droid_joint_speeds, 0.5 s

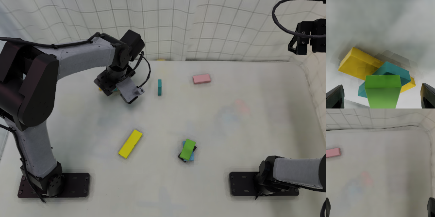R joints -13 77 99 -85 -6 -10, 271 -359 320, 46 -1 -89, -3 -100 -1, 98. L joints -32 112 75 -49 -19 102, 343 161 44, 24 24 -94, -72 69 -1, 76. Camera -91 4 738, 43 -2 -90, -1 -100 2

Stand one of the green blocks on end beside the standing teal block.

[0.00, 0.00, 0.00, 0.00, 0.00, 0.00, 0.00, 0.00, -0.01, -0.02, 0.02, 0.00, 0.02, 0.66]
